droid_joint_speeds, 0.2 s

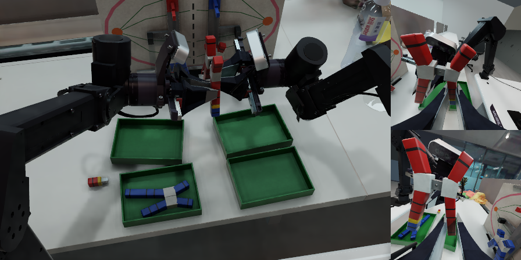R joints 20 122 63 81 -72 8, 369 7 194, -6 99 12, 98 4 21, 16. L joints -22 92 59 9 67 11, 315 14 217, -1 -99 -15, -97 -3 24, 16. Camera -148 109 715, 60 -8 -79, -14 -99 0

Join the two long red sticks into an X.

[0.00, 0.00, -0.01, -0.01, 0.01, -0.01, 1.00, 0.04, 0.10, 0.11, -0.05, 0.04, 0.04, 1.00]
